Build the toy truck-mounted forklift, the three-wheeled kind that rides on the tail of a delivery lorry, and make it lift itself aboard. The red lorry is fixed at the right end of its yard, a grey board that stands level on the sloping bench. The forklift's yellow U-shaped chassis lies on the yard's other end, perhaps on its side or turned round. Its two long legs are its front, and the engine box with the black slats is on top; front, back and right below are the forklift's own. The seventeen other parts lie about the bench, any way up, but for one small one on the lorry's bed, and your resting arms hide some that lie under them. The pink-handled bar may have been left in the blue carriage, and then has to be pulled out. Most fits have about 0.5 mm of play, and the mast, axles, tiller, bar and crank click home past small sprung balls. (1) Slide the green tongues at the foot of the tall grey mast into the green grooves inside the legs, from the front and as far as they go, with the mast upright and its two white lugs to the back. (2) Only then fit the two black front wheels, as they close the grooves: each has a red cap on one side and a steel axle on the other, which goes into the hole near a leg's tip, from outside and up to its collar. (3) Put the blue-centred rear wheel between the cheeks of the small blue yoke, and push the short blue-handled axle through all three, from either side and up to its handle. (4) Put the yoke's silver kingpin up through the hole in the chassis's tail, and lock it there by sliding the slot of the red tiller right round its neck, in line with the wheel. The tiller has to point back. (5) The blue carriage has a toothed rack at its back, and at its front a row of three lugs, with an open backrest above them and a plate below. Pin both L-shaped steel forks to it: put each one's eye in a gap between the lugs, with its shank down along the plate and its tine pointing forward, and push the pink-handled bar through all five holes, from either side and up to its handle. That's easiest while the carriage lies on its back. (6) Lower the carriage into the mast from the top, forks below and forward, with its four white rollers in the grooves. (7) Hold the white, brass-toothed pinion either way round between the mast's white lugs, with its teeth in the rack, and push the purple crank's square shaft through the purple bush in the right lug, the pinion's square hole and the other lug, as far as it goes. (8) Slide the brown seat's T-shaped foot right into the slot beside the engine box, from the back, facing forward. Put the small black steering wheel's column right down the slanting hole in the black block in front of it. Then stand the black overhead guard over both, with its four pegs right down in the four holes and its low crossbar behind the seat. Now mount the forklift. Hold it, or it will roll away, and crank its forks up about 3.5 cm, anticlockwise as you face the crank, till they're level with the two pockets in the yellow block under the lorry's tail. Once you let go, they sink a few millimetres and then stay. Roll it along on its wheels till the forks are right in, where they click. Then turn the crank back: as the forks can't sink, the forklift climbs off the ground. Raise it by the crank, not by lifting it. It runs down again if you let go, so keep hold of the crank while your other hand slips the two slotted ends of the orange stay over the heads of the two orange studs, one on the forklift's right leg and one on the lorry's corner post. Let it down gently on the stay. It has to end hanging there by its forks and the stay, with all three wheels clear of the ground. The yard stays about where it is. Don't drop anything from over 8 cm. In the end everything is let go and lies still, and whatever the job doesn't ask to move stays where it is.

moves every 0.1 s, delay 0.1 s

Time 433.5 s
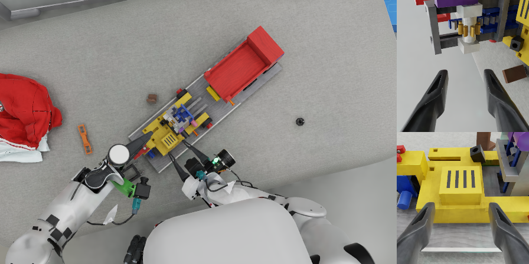C583 R491744270438532572576501565040e555712229 L478726274568536564473593476028e433687215

L506485532499478480500e514516506
L503485536496472474500e518520507
L497490536492468470500e522523506
L491498532487466466500e526524504
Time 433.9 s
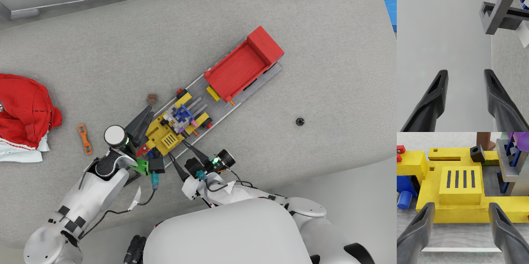C583 R491744270438532572576501565040e555712229 L478720290545518588522593470028e441695217

L487510524482465462500e528524501
L487522514477466461500e530523499
L490533503474468460500e530520496
L496539494473472461500e529517495
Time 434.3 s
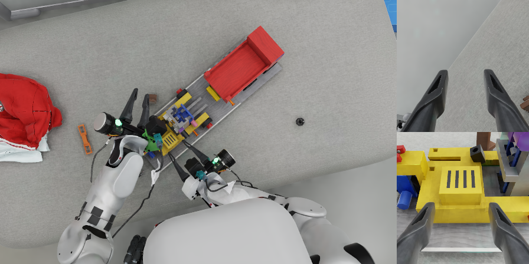C583 R491744270438532572576501565040e555712229 L472726296513530594576559471028e451703218

L502540487474477465500e526514494
L507535484478482469500e522510494
L509527485483488476500e517507495
L507516491490493486500e510504497
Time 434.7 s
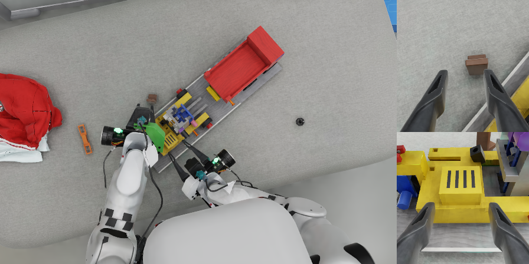C583 R491744270438532572576501565040e555712229 L473741291506558581599506488028e461709215

L503506497496497495500e504501499
hold
hold
hold
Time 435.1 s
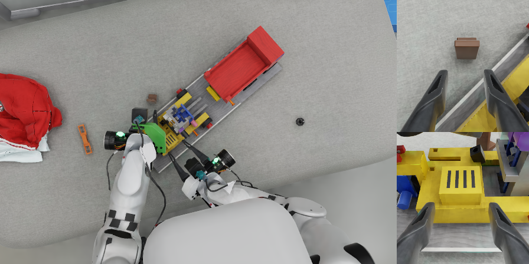C583 R491744270438532572576501565040e555712229 L474744290508562578600498492028e463709215

hold
R499500501
R498501502
R498501502
R498501502
R498501503
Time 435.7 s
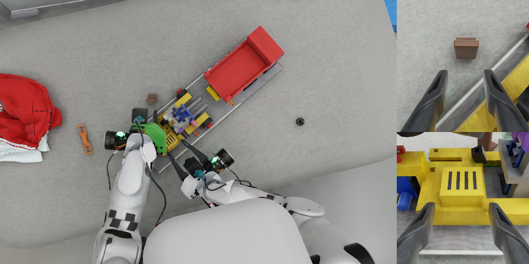C583 R490744270438532571576501565040e554712229 L474744290508562578600498492028e463709215

R499500502
R499500502e496501494
R498501503e495501494
R499503502500501499500
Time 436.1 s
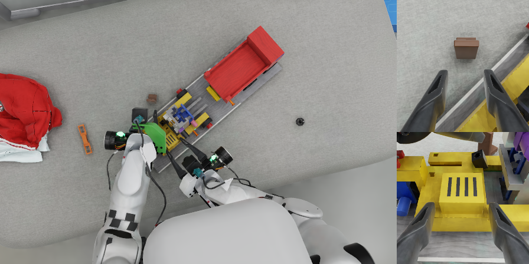C583 R489744271438532571575501566040e553712229 L474744290508562578600498492028e463709215

R499501502
R498500502
R498501503
R498501503
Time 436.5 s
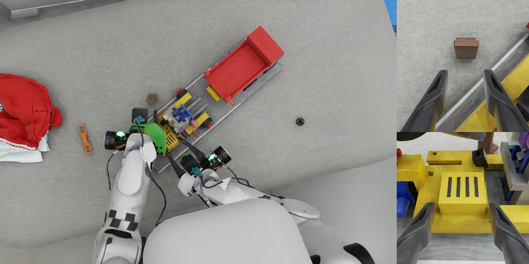C583 R488745272438532572576500565040e551712228 L474744290508562578600498492028e463709215

R499501503
R498501503
R498501503
R498500502
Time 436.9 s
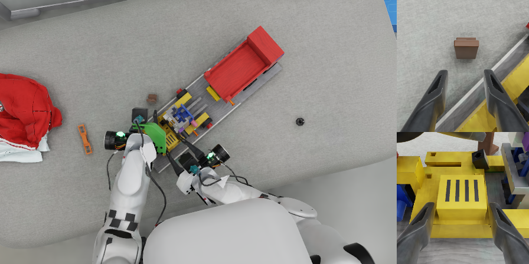C583 R488746273438532572576500565040e550712229 L474744290508562578600498492028e463709215

R499500502
R499501502
R499501503
R498501503
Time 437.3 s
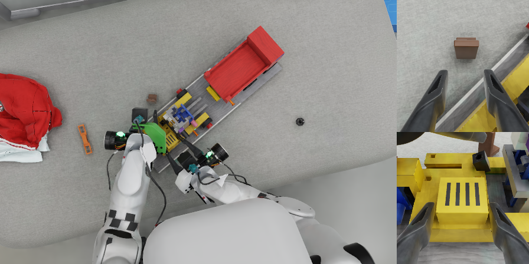C583 R487746273438532572576500565040e549711229 L474744290508562578600498492028e463709215

R498501503
R499500502
R499500502
R498501502
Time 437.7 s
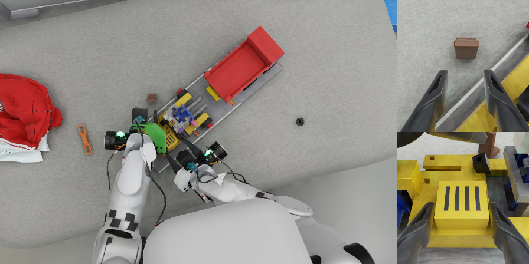C583 R486746274438532572576500565040e548711230 L474744290508562578600498492028e463709215

R498500502
R500500502
hold
hold
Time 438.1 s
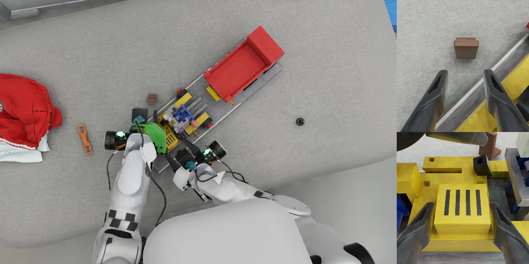C583 R486746275438532572576500565040e547711230 L474744290508562578600498492028e463709215

hold
R500500500500501500460
R500500500500500500460
R500500500500500500471
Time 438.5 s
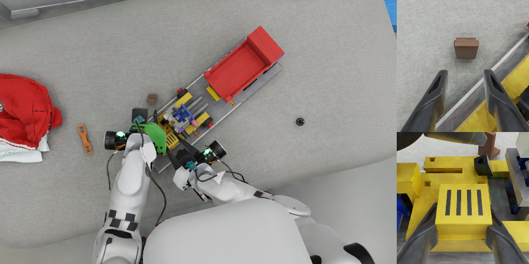C583 R486746275438532572576500565030e547711230 L474744290508562578600498492028e463709215

R500500500500500500471
R500500500500500500471
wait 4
R501498500498499502490
R502496500497498504490
R507496496497492503490
R510497493497487502490
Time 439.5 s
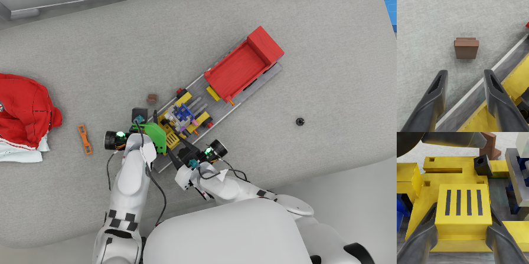C583 R487745274433532567572505569030e550711231 L474744290508562578600498492028e463709215

R509499495499490502490
R508500495500491501490
R509500494500489500490
R510501495500489499490
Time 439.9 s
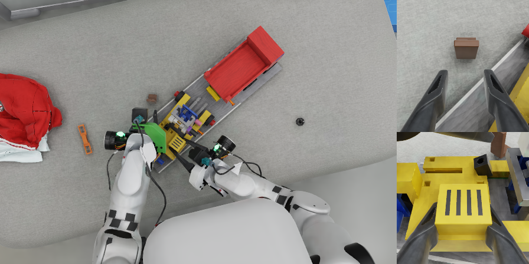C583 R491745272422531555559507580030e557711232 L474744290508562578600498492028e463709215

R506500497500493500490
R506500498500493500490
R507500497500492500490
R507500498500493500490
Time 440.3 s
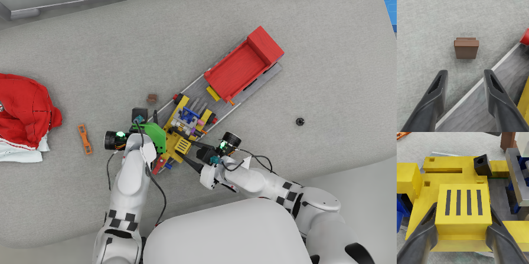C583 R494745271417532545550507587030e562710234 L474744290508562578600498492028e463709215

R506500497500493500490
R506500498500493500490
R503500499500496500490
R503500499500497500490
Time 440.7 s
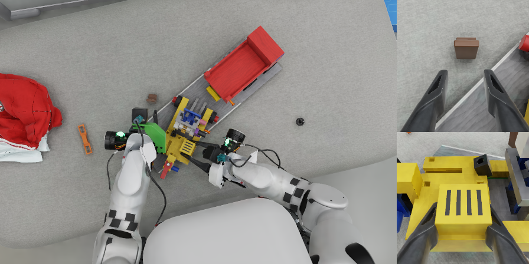C583 R495745270413531538542507590030e564709235 L474744290508562578600498492028e463709215

R504500499500496500490
R504500499500496500490
R504500499500496500490
R504500500500496500490
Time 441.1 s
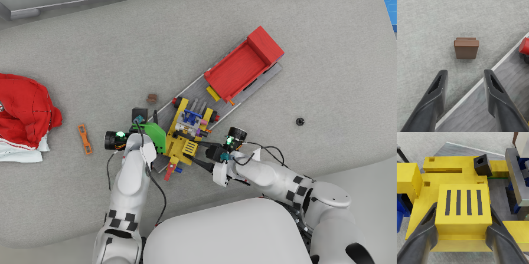C583 R497745269411531532536507593030e566708236 L474744290508562578600498492028e463709215

R503500500500496500490
R503500500500497500490
R503500499500497500490
R503500499500497500490
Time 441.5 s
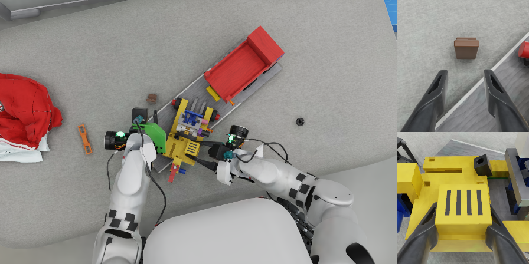C583 R498745269409531528532507595030e567707237 L474744290508562578600498492028e463709215

R503501500500497500490
R504501500500497500490
R504501500500496499490
R504501500500496499490
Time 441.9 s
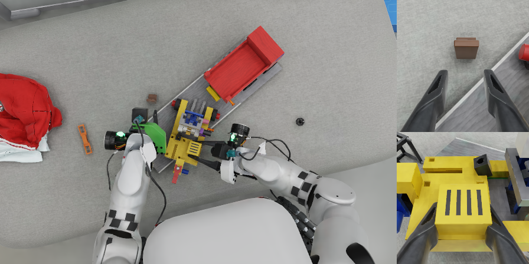C583 R499745268408531523527507596030e568706238 L474744290508562578600498492028e463709215

R504500500500497500490
R503500499500497500490
hold
hold
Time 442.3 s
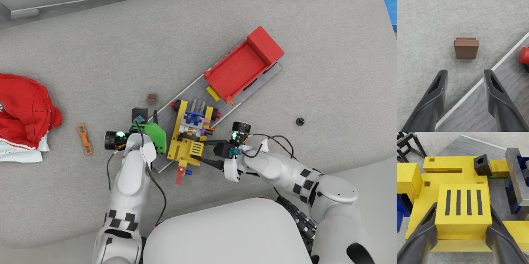C583 R500745268407532520523507597030e568706239 L474744290508562578600498492028e463709215

hold
hold
L500501500
L500502501
L501502503
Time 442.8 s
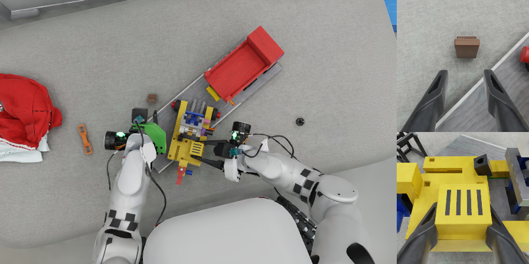C583 R500745268407532520523507597030e568706239 L474745290507562578600498492028e463709215

L501501503
L501501503
L501502502
L501502502
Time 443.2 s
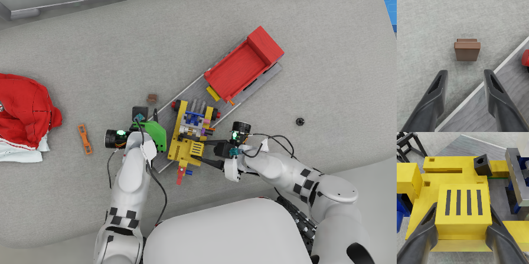C583 R500745268407532520523507597030e568706239 L474745291507562578600498492028e464709216

L501502503500501501500
L501501503
L501501503
L501501502
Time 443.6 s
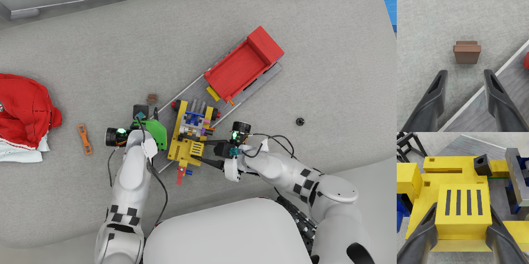C583 R500745268407532520523507597030e568706239 L474746292507563578600498492028e464709218

L501501502
L501502502
L501502502
L501501502
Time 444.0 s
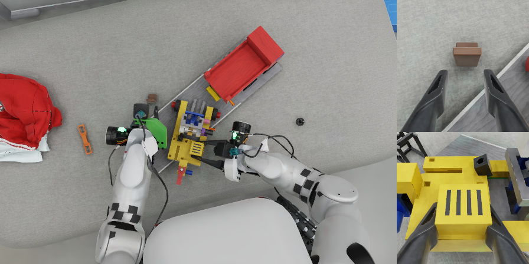C583 R500745268407532520523507597030e568706239 L474747293507563578600498492028e465708219

L501501503
L501502503
L501502502
L501501502
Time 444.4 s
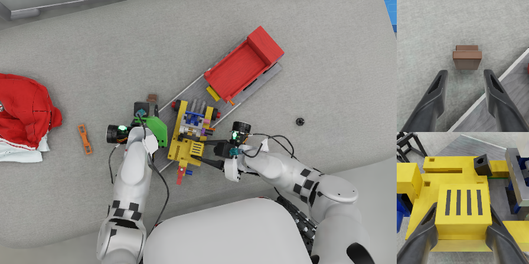C583 R500745268407532520523507597030e568706239 L474748294507563578600499492028e465707220

L501501503
L501502503
L501502503
L501501503
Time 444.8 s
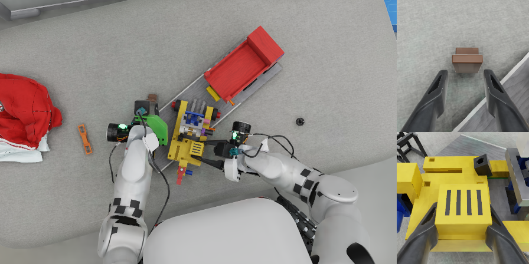C583 R500745268407532520523507597030e568706239 L475749295507563578600499492028e466707222

L501501502e497496505
L501501502e497496505
L498502502
L499502503
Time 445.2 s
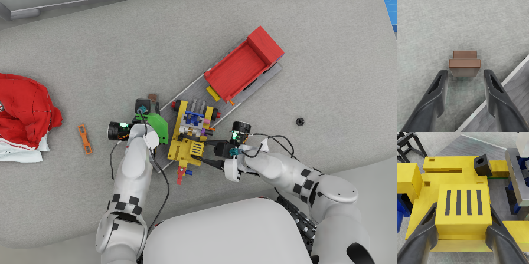C583 R500745268407532520523507597030e568706239 L475749295507563578600499492028e466706223

L501501503
L501500502
L501501502
L501502502
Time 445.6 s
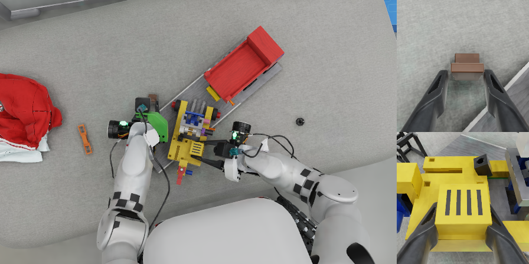C583 R500745268407532520523507597030e568706239 L475750296507563578600499492028e466705225

L501501502
hold
hold
hold
